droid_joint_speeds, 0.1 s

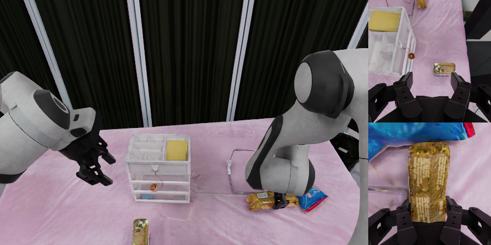R joints -3 47 0 -132 13 180 24, 456 -297 31, 0 0 -100, -100 -8 0, 48. L joints -7 -12 17 -154 -33 133 78, 387 232 339, 1 -46 -89, -100 -1 0, 62. Camera -80 48 940, 73 -3 -68, -5 -100 -1

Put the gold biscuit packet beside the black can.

[0.03, -0.13, -0.02, -0.07, 0.04, -0.06, -0.03, 0.44, 0.00, 0.00, 0.00, 0.00, 0.00, 0.00, 0.00, 0.27]
